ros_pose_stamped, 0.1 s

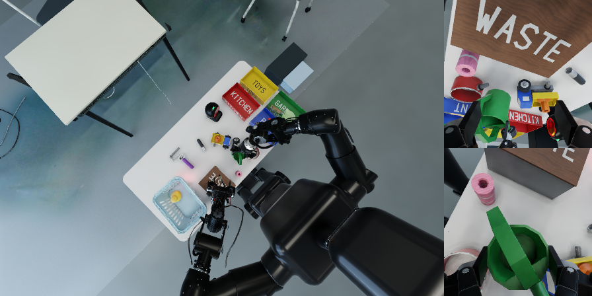R 347 -33 142, -3 41 -91, 90 41 16, 69. L 315 136 185, 28 -41 -87, 86 51 4, 83. Camera 385 66 1047, 7 -7 -100, -71 -71 0
right_pose: {position: {x: 0.3472, y: -0.0331, z: 0.1418}, orientation: {x: -0.513, y: -0.832, z: -0.173, w: 0.123}}
right_gripper: {position: 0.0687}
left_pose: {position: {x: 0.3146, y: 0.1362, z: 0.1846}, orientation: {x: 0.481, y: 0.838, z: -0.111, w: 0.234}}
left_gripper: {position: 0.0828}

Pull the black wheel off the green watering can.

right_pose: {position: {x: 0.3456, y: -0.0465, z: 0.1503}, orientation: {x: -0.441, y: -0.877, z: -0.167, w: 0.099}}
right_gripper: {position: 0.0273}
left_gripper: {position: 0.0837}
